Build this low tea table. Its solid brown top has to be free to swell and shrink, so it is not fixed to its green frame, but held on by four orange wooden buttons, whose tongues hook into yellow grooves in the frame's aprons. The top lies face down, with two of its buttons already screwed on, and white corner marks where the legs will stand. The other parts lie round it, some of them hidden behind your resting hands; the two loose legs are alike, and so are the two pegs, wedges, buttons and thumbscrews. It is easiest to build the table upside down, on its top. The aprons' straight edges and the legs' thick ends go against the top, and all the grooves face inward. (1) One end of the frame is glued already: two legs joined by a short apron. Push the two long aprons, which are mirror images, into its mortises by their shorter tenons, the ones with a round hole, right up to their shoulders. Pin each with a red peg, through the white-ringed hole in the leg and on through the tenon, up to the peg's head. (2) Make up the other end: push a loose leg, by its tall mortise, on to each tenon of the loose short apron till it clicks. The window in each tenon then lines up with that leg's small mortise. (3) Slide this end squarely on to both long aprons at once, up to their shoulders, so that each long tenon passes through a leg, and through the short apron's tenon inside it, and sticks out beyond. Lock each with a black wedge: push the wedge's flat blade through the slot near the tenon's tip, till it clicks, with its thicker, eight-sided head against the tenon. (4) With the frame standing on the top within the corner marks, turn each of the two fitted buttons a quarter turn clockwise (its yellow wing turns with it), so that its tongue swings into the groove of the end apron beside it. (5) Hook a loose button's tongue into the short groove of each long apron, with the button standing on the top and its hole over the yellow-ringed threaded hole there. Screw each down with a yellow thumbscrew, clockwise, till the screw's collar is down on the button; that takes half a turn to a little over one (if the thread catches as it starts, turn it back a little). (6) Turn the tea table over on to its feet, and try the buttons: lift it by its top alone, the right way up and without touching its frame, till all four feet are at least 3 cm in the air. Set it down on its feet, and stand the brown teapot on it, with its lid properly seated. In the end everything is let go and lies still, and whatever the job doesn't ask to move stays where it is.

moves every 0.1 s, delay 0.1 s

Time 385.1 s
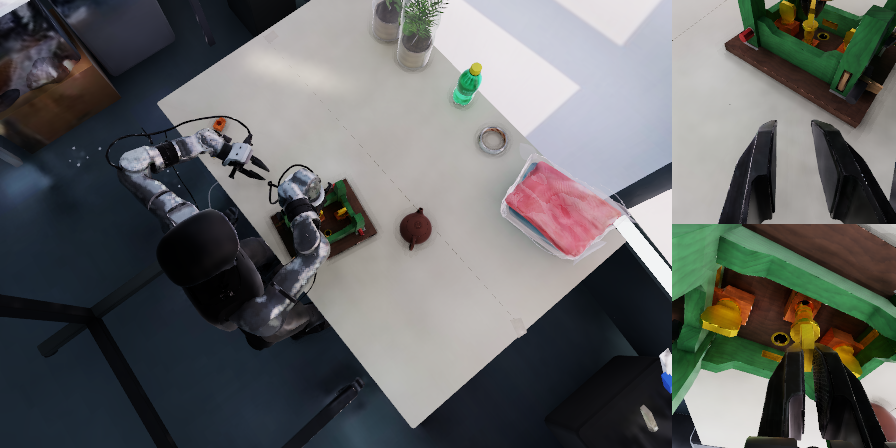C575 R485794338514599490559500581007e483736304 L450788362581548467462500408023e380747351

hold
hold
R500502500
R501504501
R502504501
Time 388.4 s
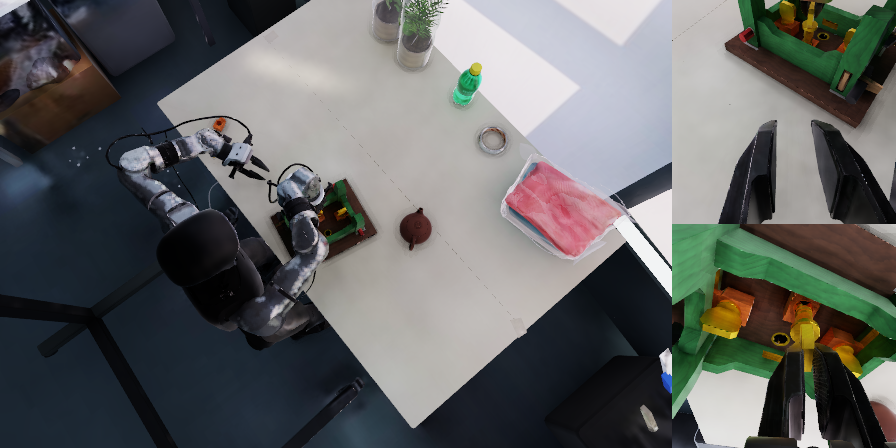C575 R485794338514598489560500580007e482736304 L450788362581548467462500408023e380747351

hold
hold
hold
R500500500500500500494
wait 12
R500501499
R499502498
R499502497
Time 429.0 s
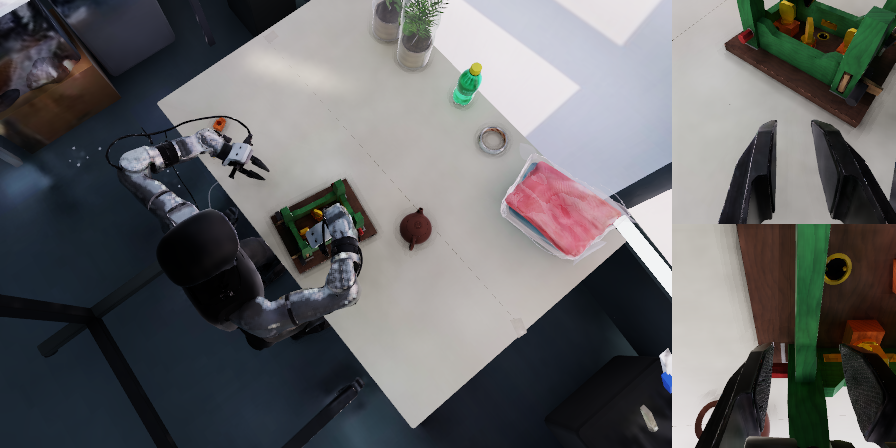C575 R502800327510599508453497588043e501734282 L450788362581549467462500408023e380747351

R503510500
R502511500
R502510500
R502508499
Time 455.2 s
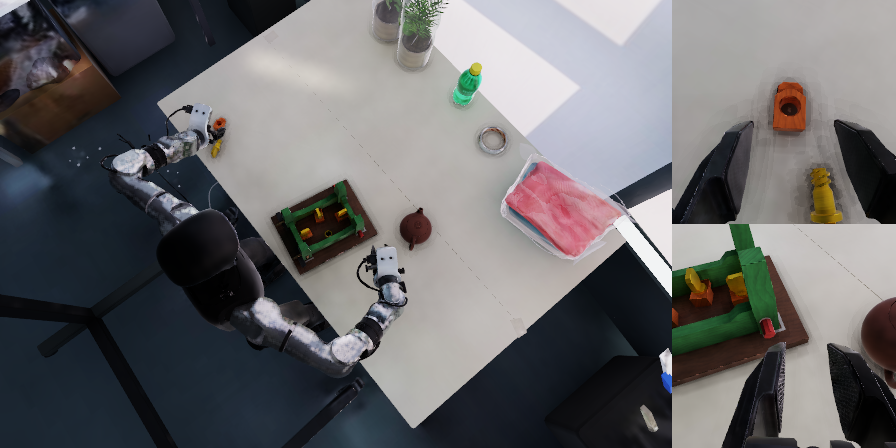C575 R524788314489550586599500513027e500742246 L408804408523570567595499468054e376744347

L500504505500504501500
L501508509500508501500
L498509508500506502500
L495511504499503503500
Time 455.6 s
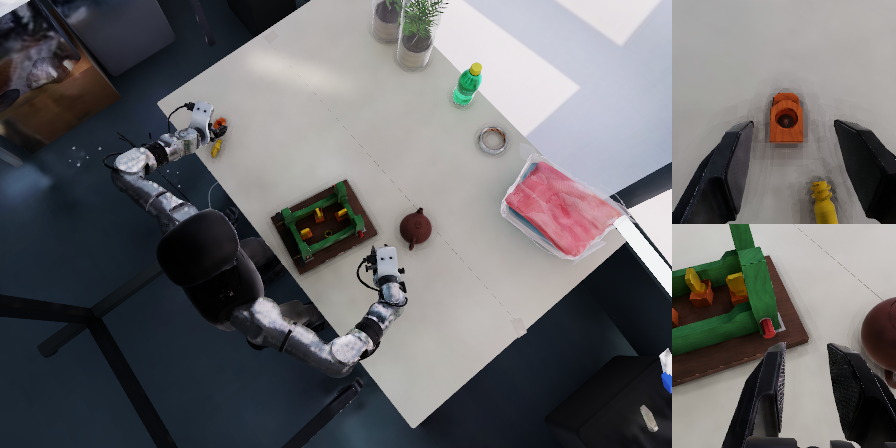C575 R524788314489550586599500513027e500742246 L410805410527569567593499463054e377746348

L498510504e501514500
L500509505e502517500
L498510504
L499506505
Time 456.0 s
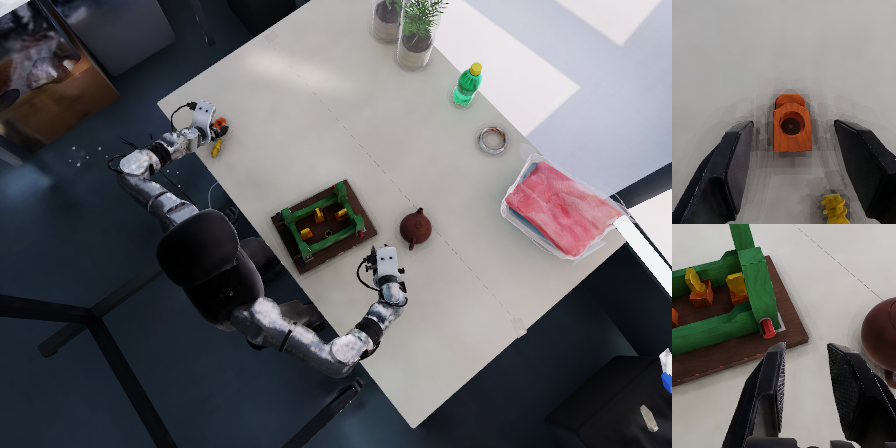C575 R524788314489550586599500513027e500742246 L410808412528570566592500461054e378750349

L499507504
L500508503
L500506502
L499504500
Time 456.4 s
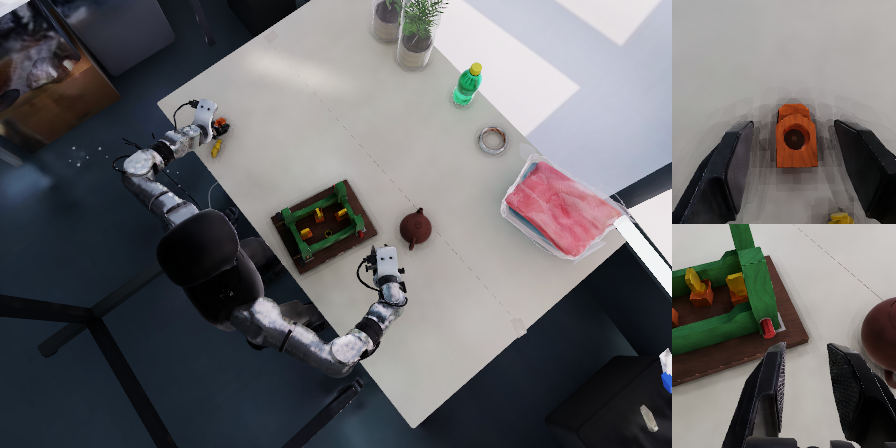C575 R524788314489550586599500513027e500742246 L410809414528570566592501461054e380752350

L499503499
hold
hold
L500501499499500500460
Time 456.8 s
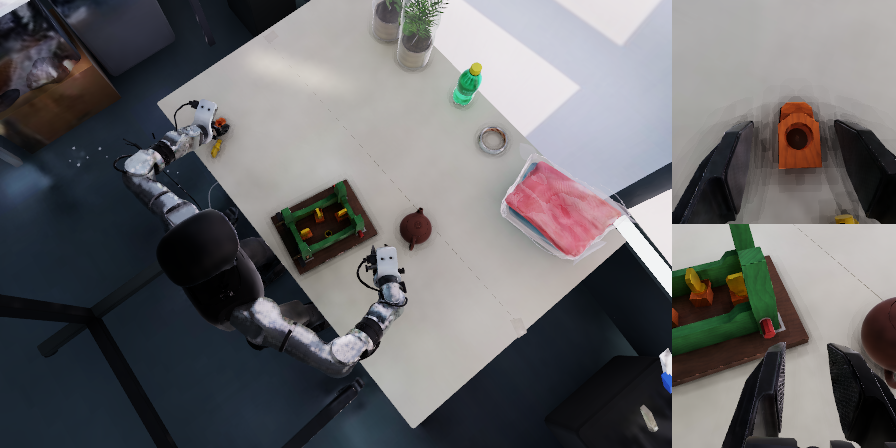C575 R524788314489550586599500513027e500742246 L410810414527570566592501461054e380752350

L500501499499500500460
L501500500500500500460
L501500500500500499477
L500500500500500499477
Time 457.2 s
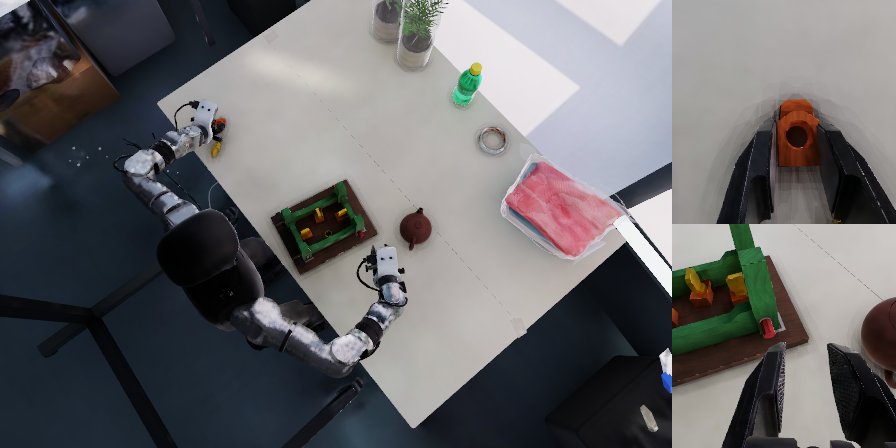C575 R524788314489550586599500513027e500742246 L410810414527571565592501461024e380752350

L500499500500500500477
hold
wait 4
L501486500
L501473500
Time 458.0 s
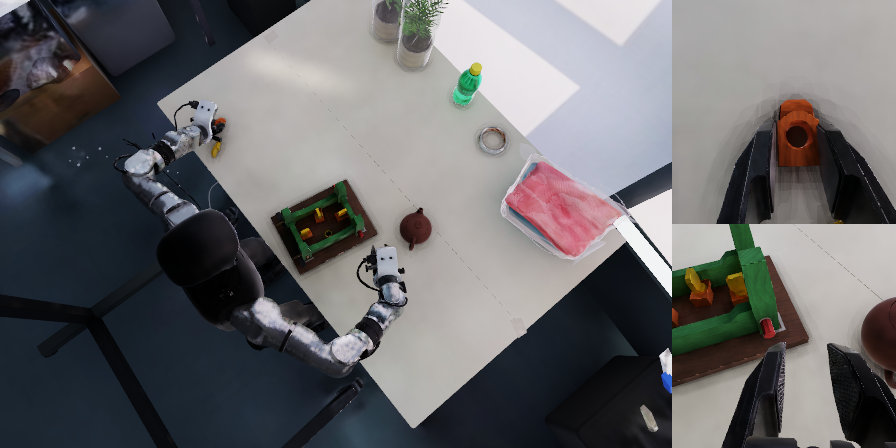C575 R524788314489550586599500513027e500742246 L409810414526571565592502461024e380751350

L519470488500505498490
L537472478500509496490
L551480467500512496490e493499493
L557485464502512496490e496509495
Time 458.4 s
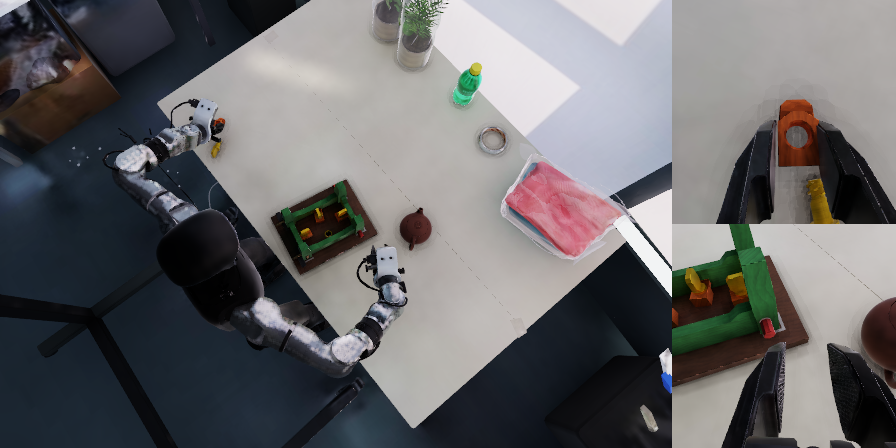C575 R524788314489550586599500513027e500742246 L414802409529572563590502456024e378745349

L557492461502512498490
L553496459501511500490
L550501456499510500490
L549503454499510500490e513523509
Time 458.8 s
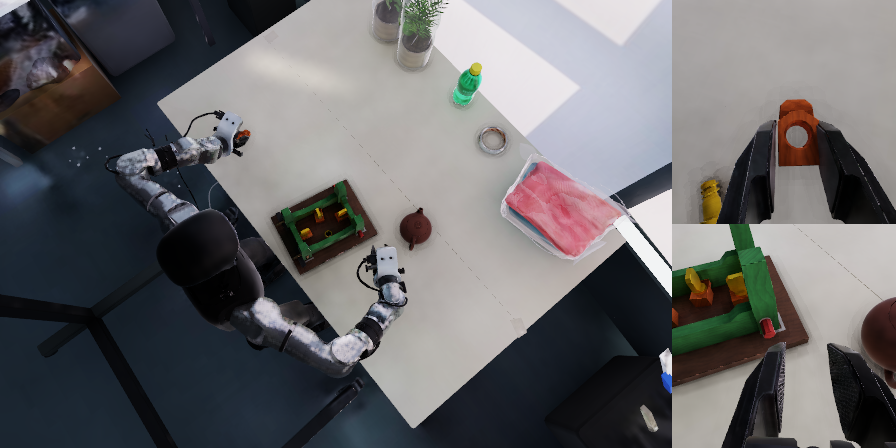C575 R524788314489550586599500513027e500742246 L434798396539570560583501444024e379748350

L548505453499510501490e518531509
L547508452498511502490
L543509455499511503490
L540511457499511503490
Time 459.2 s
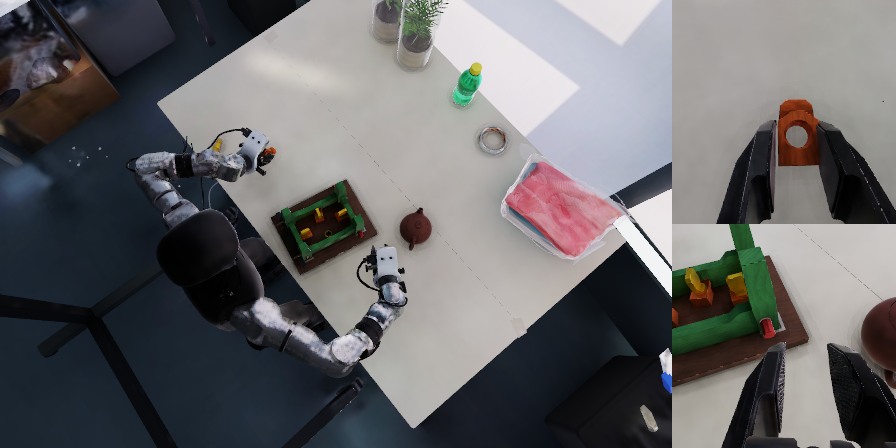C575 R524788314489550586599500513027e500742246 L453798382547569555576499435024e386758353

L534515463500511503490
L529518469500511503490
L517523481501508502490
L509526491501505501490
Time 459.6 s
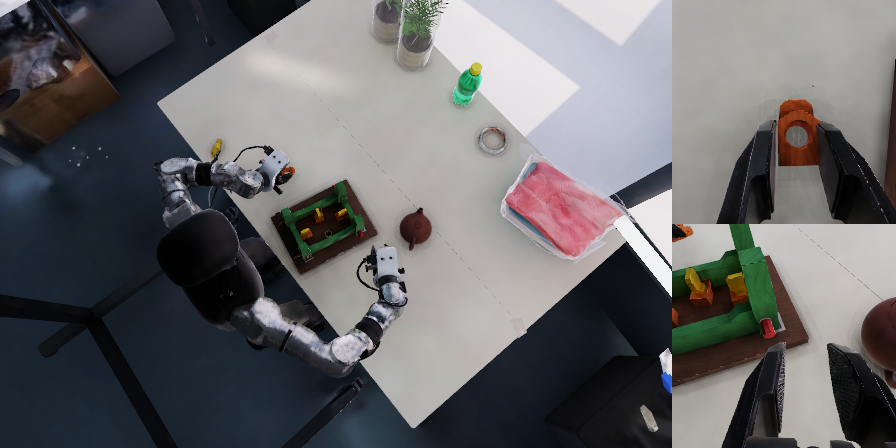C575 R524788314489550586599500513027e500742246 L464802370552571548568499427024e396767354

L504517496501503500490
L505506497
L504499497
L504498497
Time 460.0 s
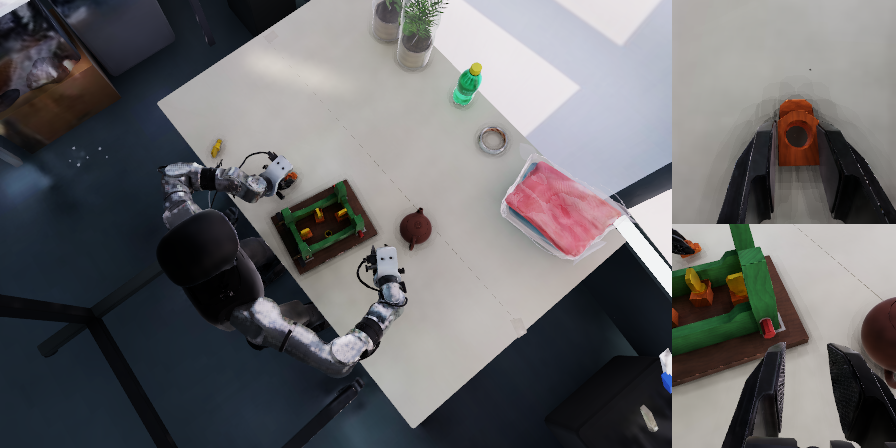C575 R524788314489550586599500513027e500742246 L465808369551572547567501426024e397770353

L505498496e502505497
L505497497e502505497
L504497498
L502498499
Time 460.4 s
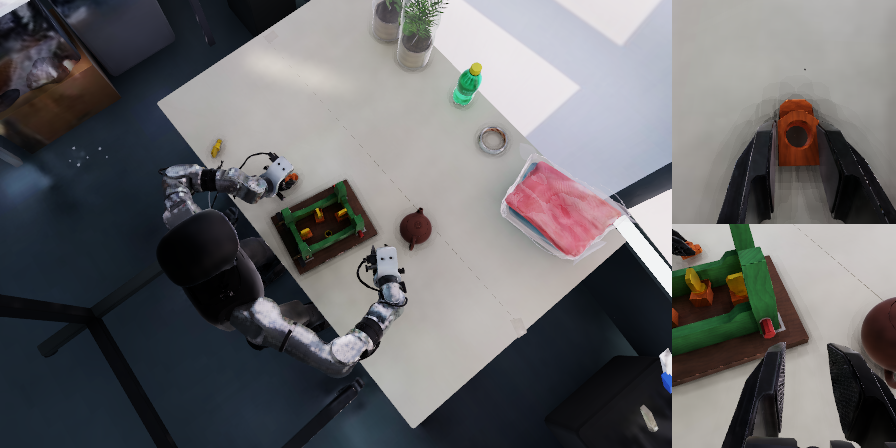C575 R524788314489550586599500513027e500742246 L465808368552571547566500425024e397771352

L502499499
L501499499
hold
L501502499
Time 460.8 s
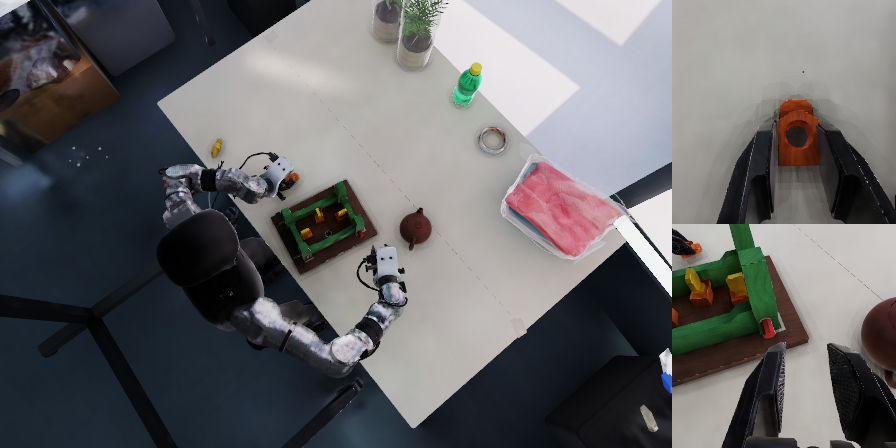C575 R524788314489550586599500513027e500742246 L466808368553571547566500425024e397771352

L500507500
L499507500
L498508500
L499507500
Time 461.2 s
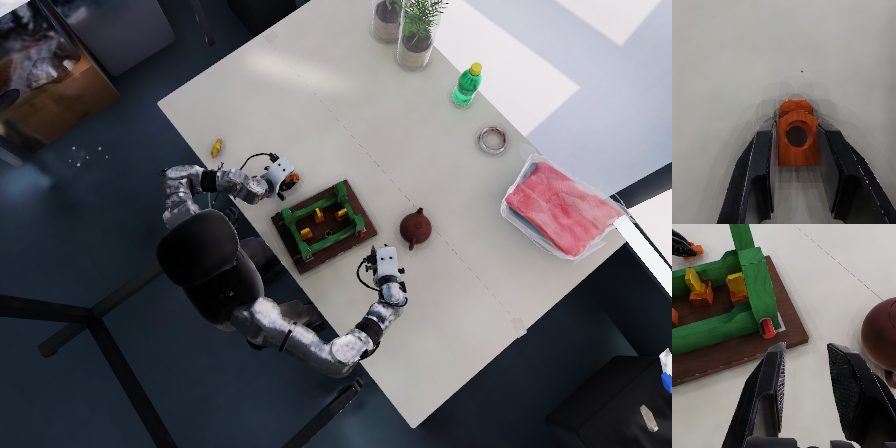C575 R524788314489550586599500513027e500742246 L466809368554570547565500424024e397772352

L499506500
L499504500
L499503499
L499503499
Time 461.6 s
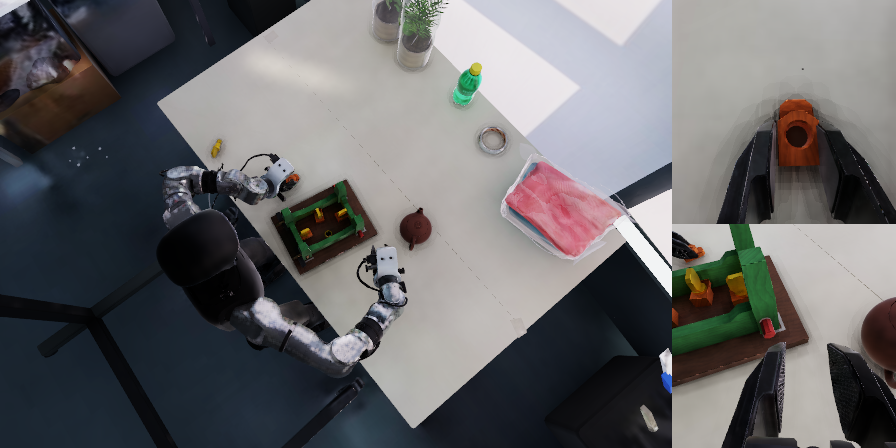C575 R524788314489550586599500513027e500742246 L466810368554570547566500424024e397772351

L499502500
L499502500
L499502500
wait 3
L499501499500500500531
L499501499500500500531
L500500500500500500525
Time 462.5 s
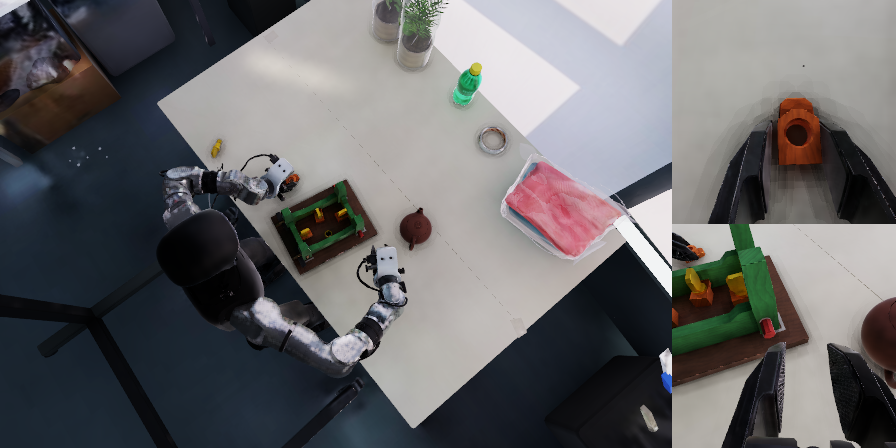C575 R524788314489550586599500513027e500742246 L466811368553571547566500425038e397772351

L502498501501500500506
L501498501
hold
hold
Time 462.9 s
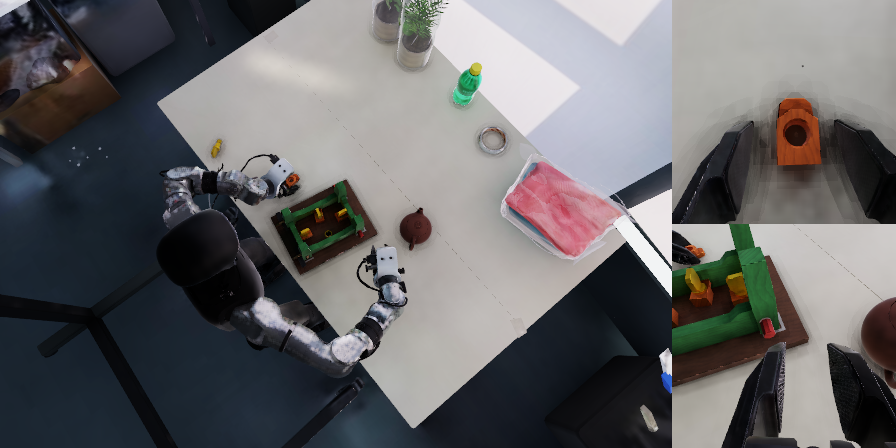C575 R524788314489550586599500513027e500742246 L466811368553571547566500425053e397772351

L492490494500500499500
L485480487
L484464482505504489500
L487453482510508479500
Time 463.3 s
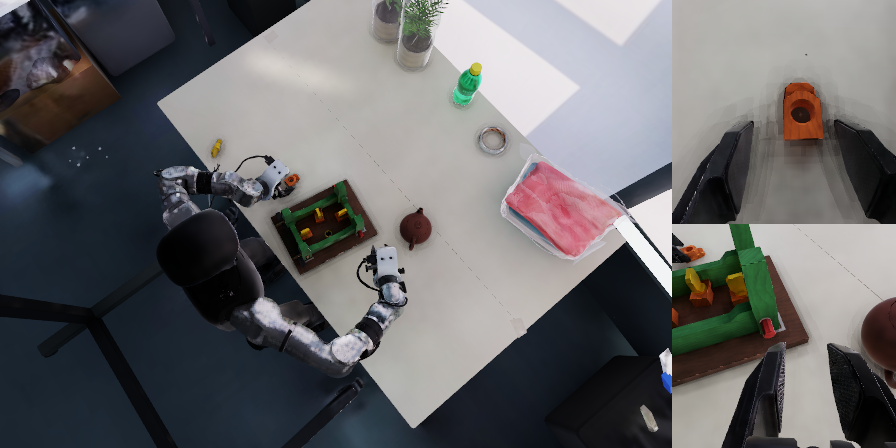C575 R524788314489550586599500513027e500742246 L462807366553570547566501424053e393770350

L495452489517514472500
L505452495521518468500
L509459500524521470500
L508466502526523473500
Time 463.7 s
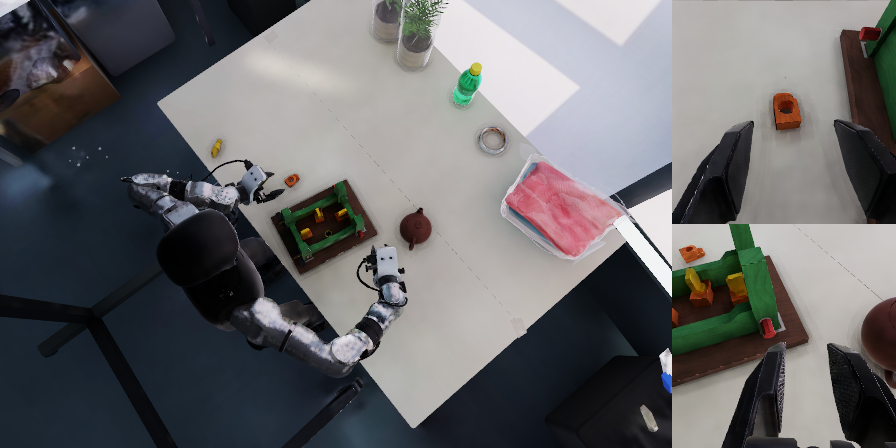C575 R524788314489550586599500513027e500742246 L458795361577545546553496415053e379763343

L508474502526525477500
L506480501526526481500
L504486501526527485500
L502488501526528488500
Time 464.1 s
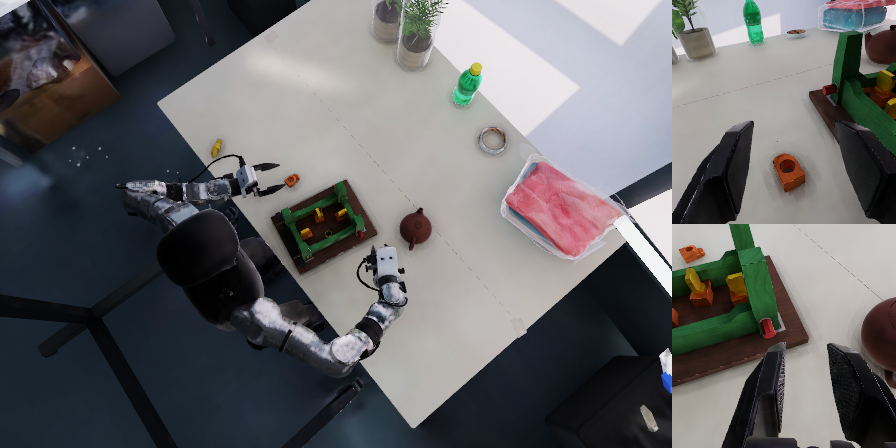C575 R524788314489550586599500513027e500742246 L461786363596508528527512404053e377764340

L501492501526528492500
L500494502526527494500
L499497503526526497500
L498499503526526499500
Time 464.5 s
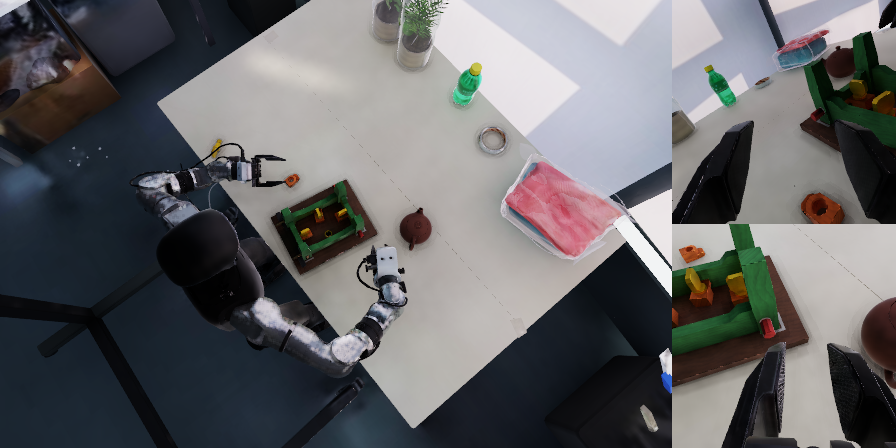C575 R524788314489550586599500513027e500742246 L464782363599493493497542409053e384768345

L498501503526525502500
L498501505526524503500
L498502505526523505500
L498502505526523506500
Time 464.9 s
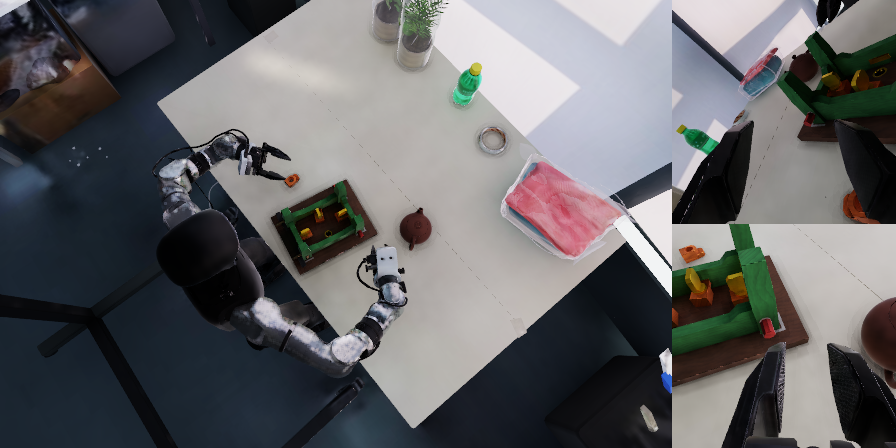C575 R524788314489550586599500513027e500742246 L465780363591502458469570435053e396769353

L497503505527522508500
L498504506527520509500
L498505506528519511500
L498506505529517513500
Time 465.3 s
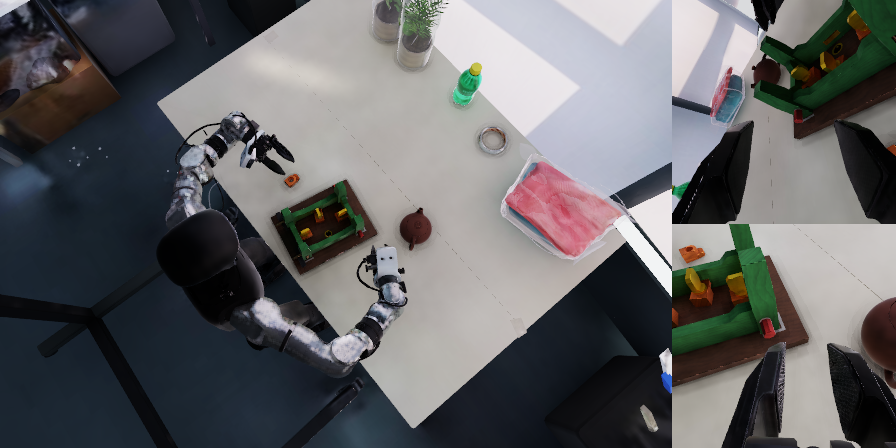C575 R524788314489550586599500513027e500742246 L466780364574528439449582475053e410765360

L496507504518510510500
L496507502507504506500e507488504
L497503502e503495502
L499498504
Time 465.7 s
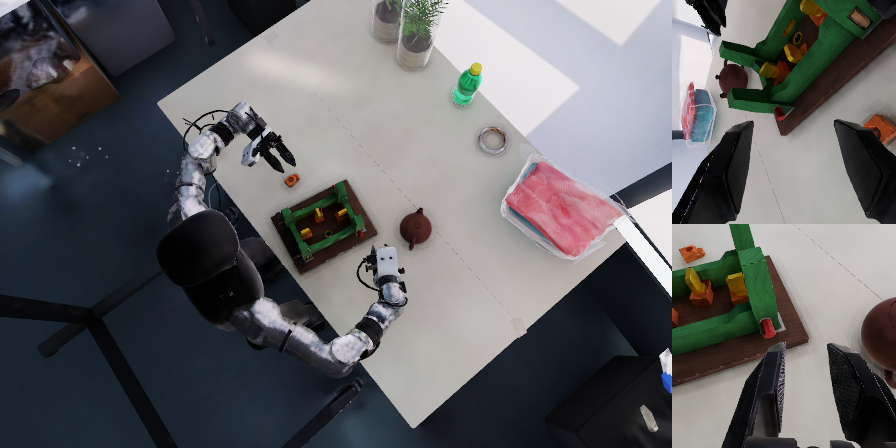C575 R524788314489550586599500513027e500742246 L465782364562548437439579500053e415757363

L500498504
L501496504
L501497503
L501498501
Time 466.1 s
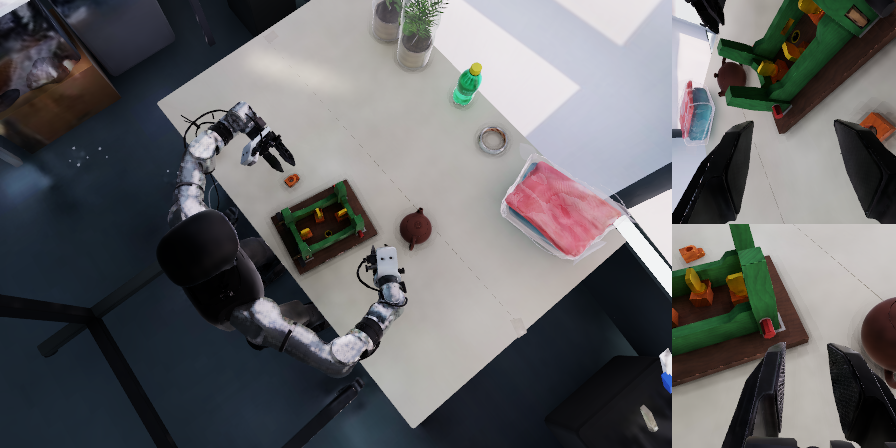C575 R524788314489550586599500513027e500742246 L465782364562548438439579499053e415757363

hold
L500502501506503503500
L499504502511506507500
L499510502518509512500
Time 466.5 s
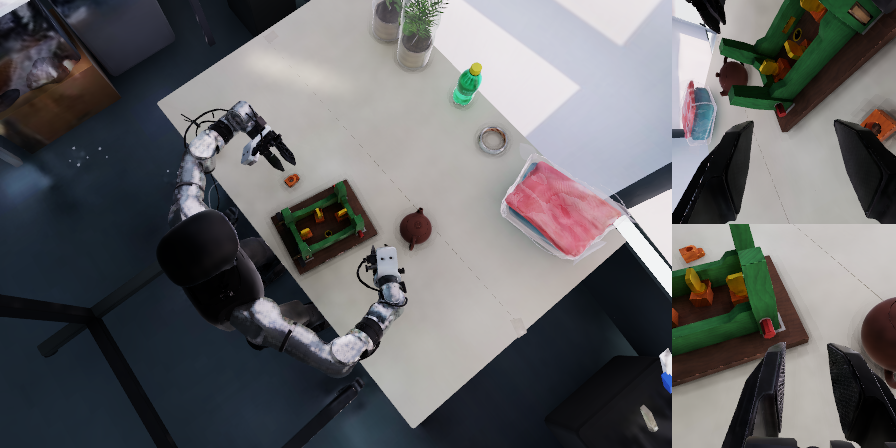C575 R524788314489550586599500513027e500742246 L466781365561550439438579503053e415755364

L498515503522511515500
L497519504526513518500
L498520504527514518500
L499519504528514518500
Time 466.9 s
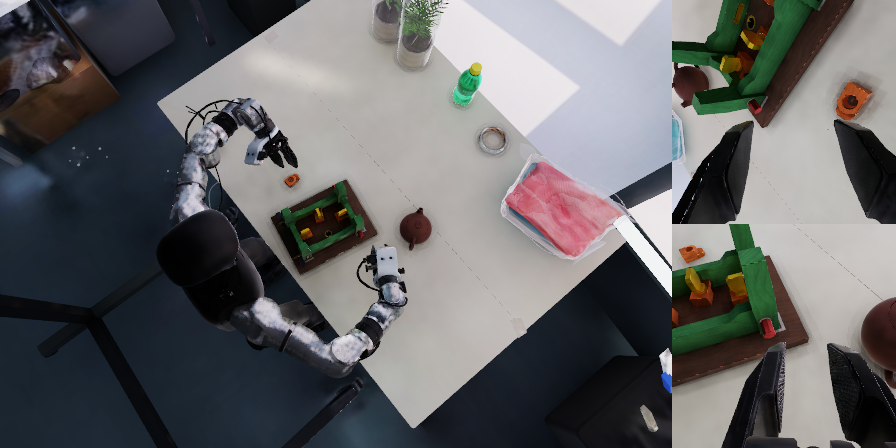C575 R524788314489550586599500513027e500742246 L465785366543575449429563532053e419750365

L501518504528514517500
L502516504528514517500
L503515505528515516500e513489500
L502515505526513515500e512490499
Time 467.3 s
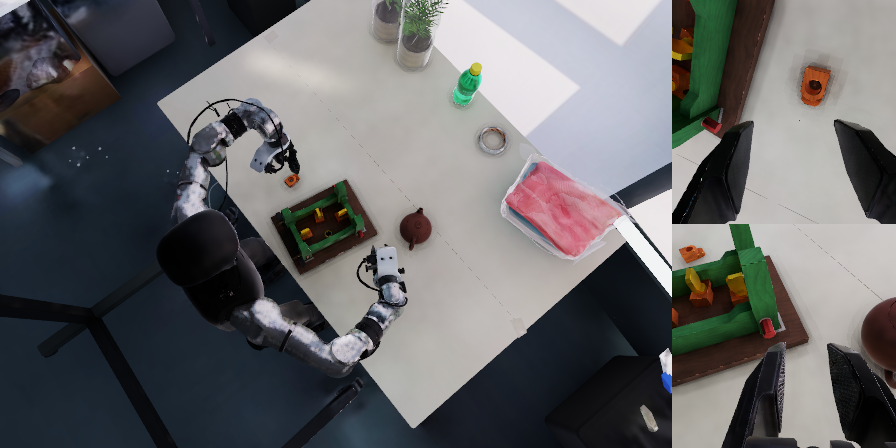C575 R524788314489550586599500513027e500742246 L465791368518594473428532561053e421748365

L499519504523512515500
L498525502516508511500
L501526502511506506500
L501518501506503502500
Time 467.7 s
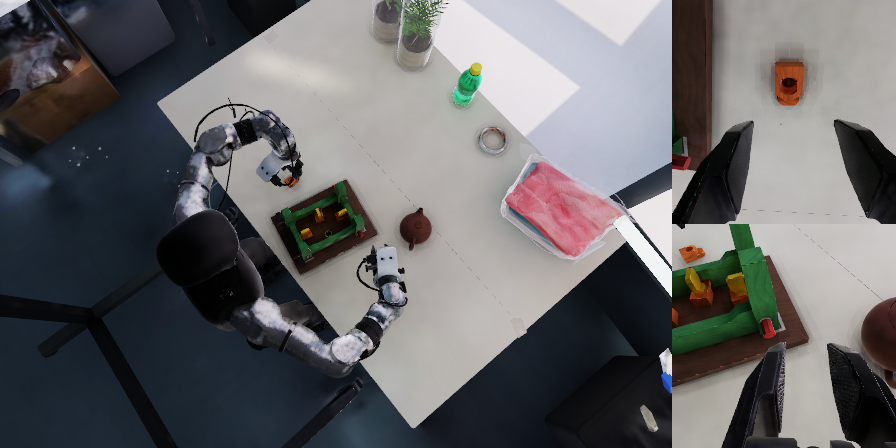C575 R524788314489550586599500513027e500742246 L465798369501600495433504575053e425747364

L504507501503502500500
L504500500
L503499500
L503499499
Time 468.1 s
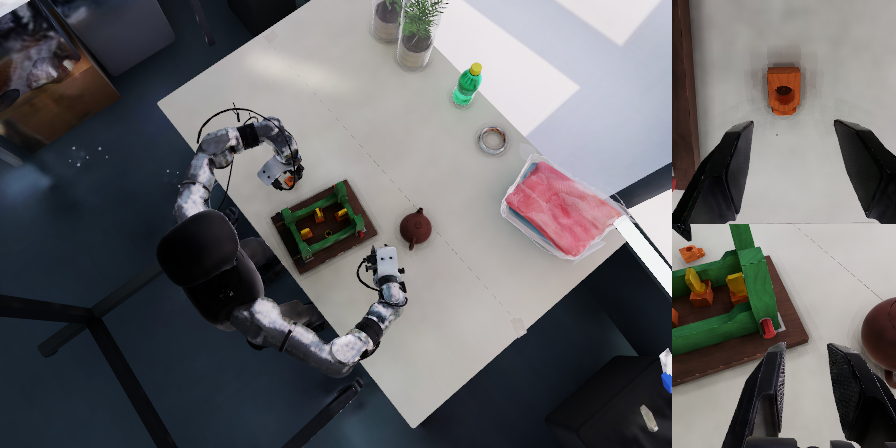C575 R524788314489550586599500513027e500742246 L465802369499600499435500576053e426749364

L503499499
L503499500
L502499499
hold
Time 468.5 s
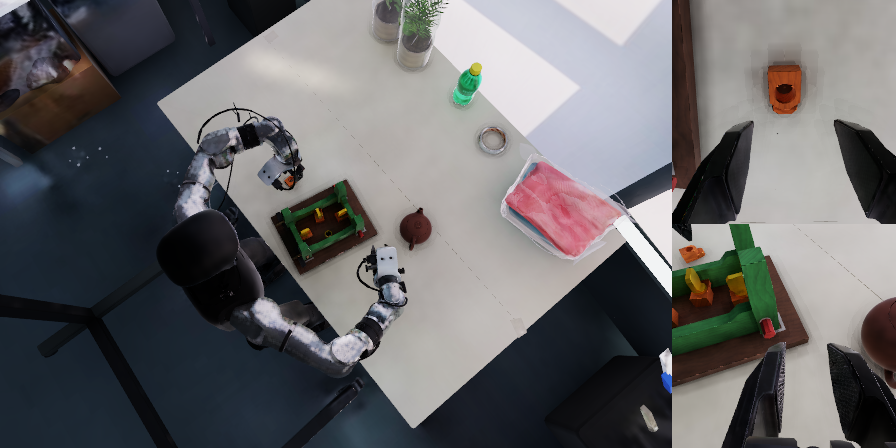C575 R524788314489550586599500513027e500742246 L465801369499600499435500576053e426749364

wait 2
L500501496500499499500
L500503493
L499510494
L499513497
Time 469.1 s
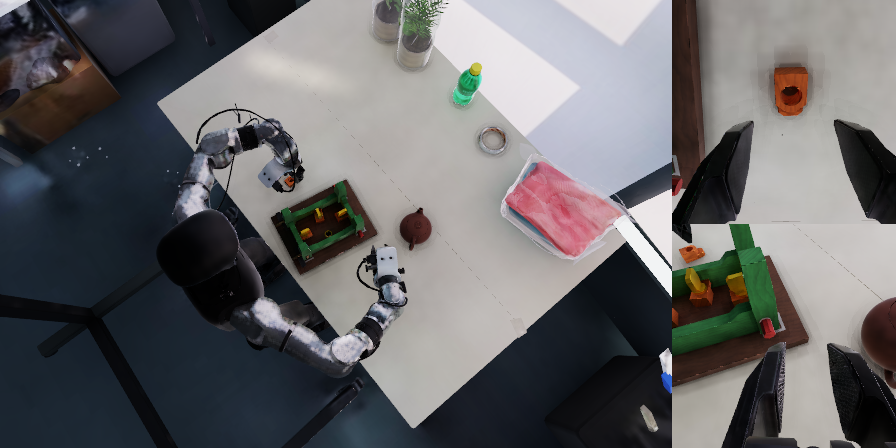C575 R524788314489550586599500513027e500742246 L465802368500600499435501576053e425750364

L499511501
L500510500
L499510501
L498511501
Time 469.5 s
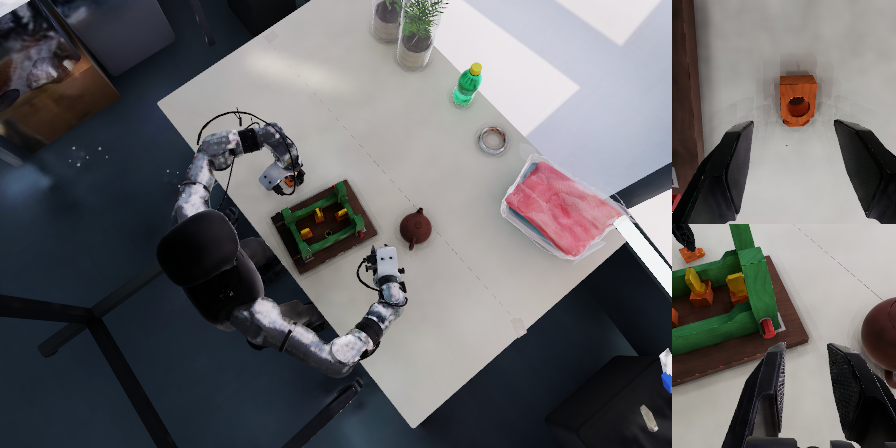C575 R524788314489550586599500513027e500742246 L465806367501600499435501576053e425751364

L499510501
L499507501
L499507501
L498509501
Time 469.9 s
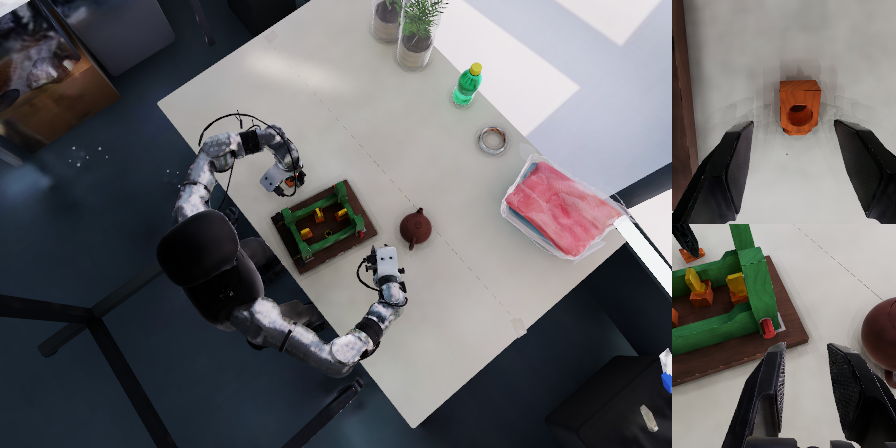C575 R524788314489550586599500513027e500742246 L466808367501600499435501576053e426753363

L498507500
L498504501
L498502500
L498502500
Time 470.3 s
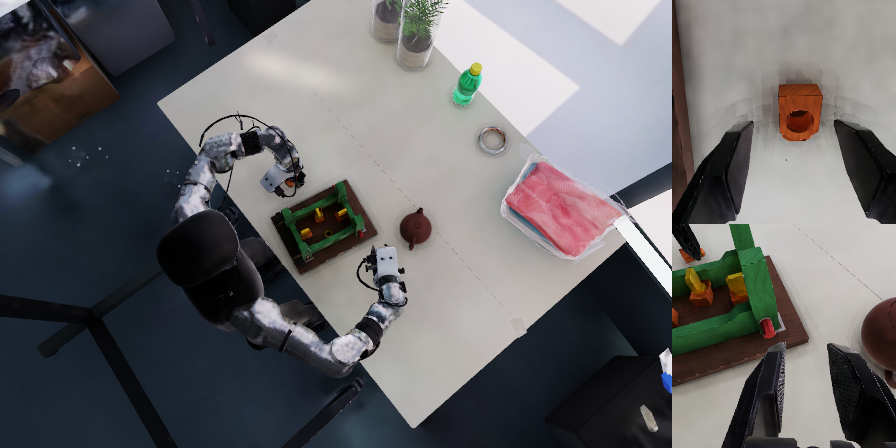C575 R524788314489550586599500513027e500742246 L465810367501600499435501576053e426754363

L498502500
L498502500
hold
L499501500500499501460
L500500500500499500460
L500500500499500500461
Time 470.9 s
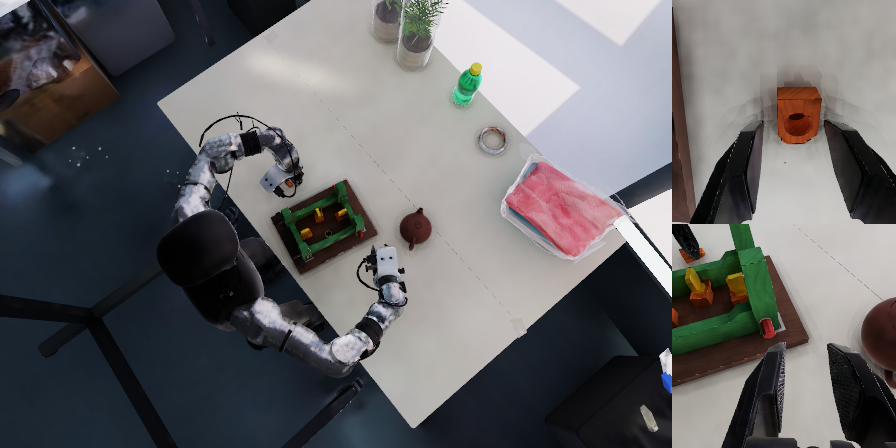C575 R524788314489550586599500513027e500742246 L465810367500600499434501575032e426754363

L500500499499500500477
L500500500499500500477
L500500500500500500477
hold
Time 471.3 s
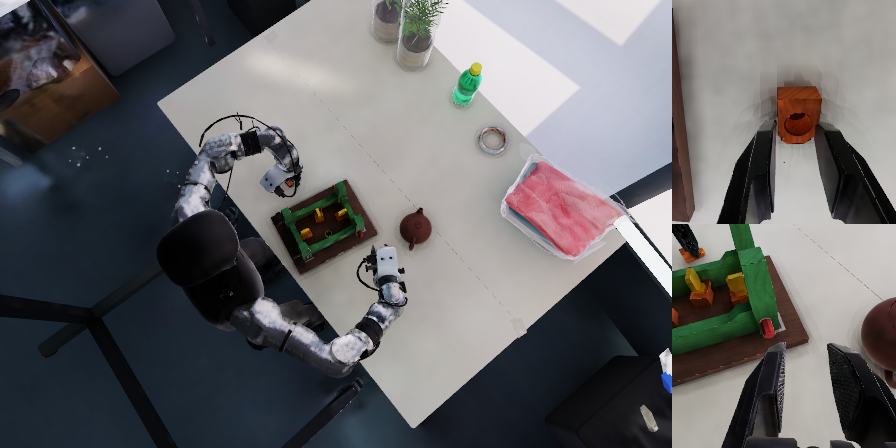C575 R524788314489550586599500513027e500742246 L465810367500600499434501575024e425753363

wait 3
L500487500
L500474500500499500490
L506467490500488500490
L510469480499477500490
L517476468498468500490
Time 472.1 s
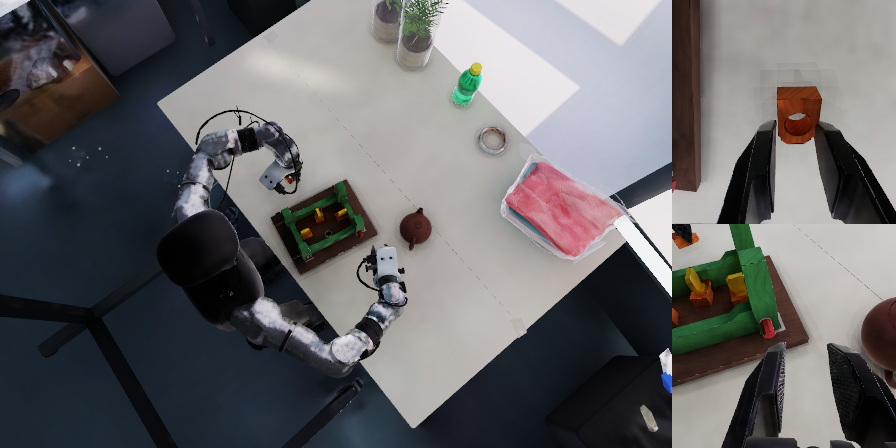C575 R524788314489550586599500513027e500742246 L466802366500600500428500570024e425750364

L522481462498464500490e510491499
L526484458499462500490e521491496
L525487456499462501490
L524491455499461502490
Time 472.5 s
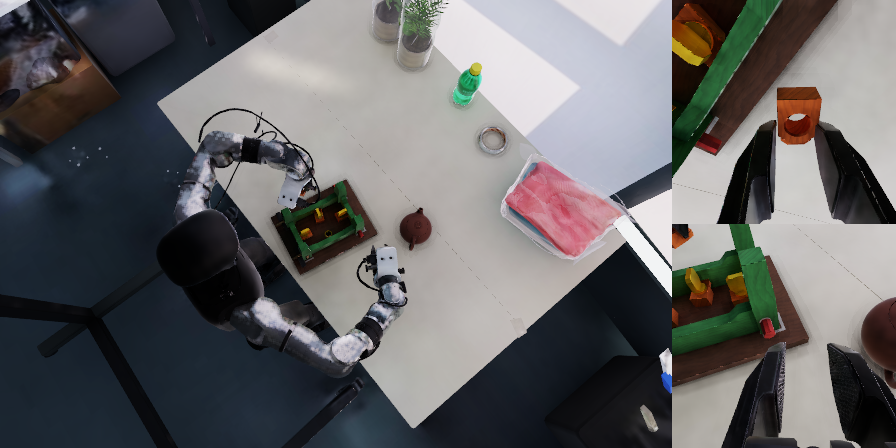C575 R524788314489550586599500513027e500742246 L475795353501600499406501535024e429747363

L525489459500460501490
L525490463501460500490
L523492465501460501490
L519501472500461501490
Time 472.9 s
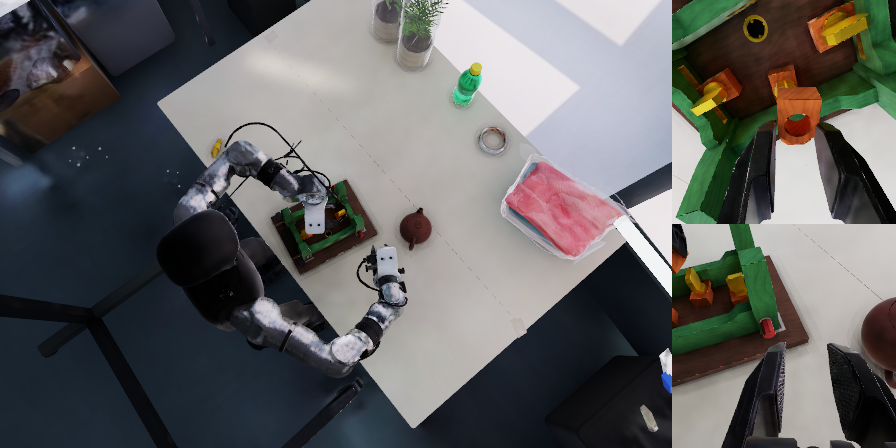C575 R524788314489550586599500513027e500742246 L484791337500600499400500492024e443746356

L516508480501463501490
L510522492501474500490
L506531500502485499490e506513489
L503533505502493498490e500513496
